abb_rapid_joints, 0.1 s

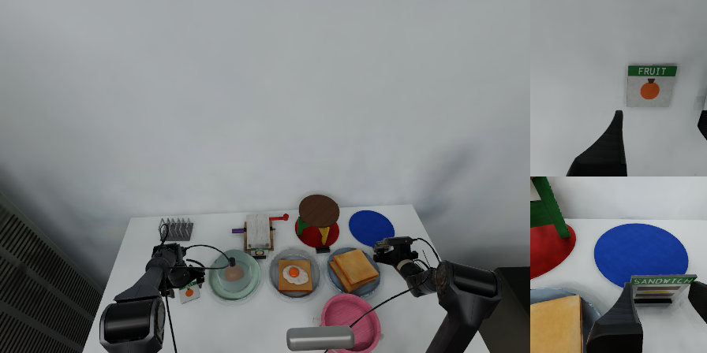R joints -22 111 -35 -30 -43 10, 416 -379 52, 86 2 -51, 3 -100 1, 61. L joints 5 98 -56 -2 50 -13, 298 317 61, 0 -1 -100, 31 -95 1, 80. Camera -101 59 959, 70 -2 -71, -5 -100 -2
T_ROB_R: MoveAbsJ [-21.7,110.6,-35.5,-29.5,-43.5,9.7], vmax, fine, tool0;
T_ROB_R: g_MoveTo 60.9;
T_ROB_L: MoveAbsJ [4.5,98.1,-56.1,-1.9,50.4,-13.3], vmax, fine, tool0;
T_ROB_L: g_MoveTo 79.6;

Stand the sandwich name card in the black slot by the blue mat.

T_ROB_R: MoveAbsJ [-21.6,110.6,-35.0,-29.2,-43.5,9.6], vmax, fine, tool0;
T_ROB_R: g_MoveTo 20.3;
T_ROB_L: g_MoveTo 79.9;
